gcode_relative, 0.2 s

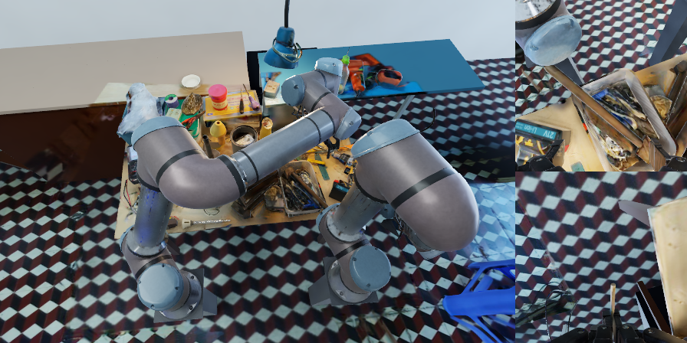R 331 -533 25, 43 -7 -90, 29 95 6, 4. L 386 -207 226, -35 4 -93, 34 93 -9, 88. Camera -118 30 1006, 50 -3 -86, -8 -100 -1

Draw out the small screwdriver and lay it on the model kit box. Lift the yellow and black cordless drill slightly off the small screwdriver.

T1 G91 G1 X0.0 Y0.0 Z0.0 A0.0 B0.0 C0.0 S0.4
T2 G91 G1 X0.0 Y35.0 Z23.0 A0.8 B-1.8 C1.3 S87.6
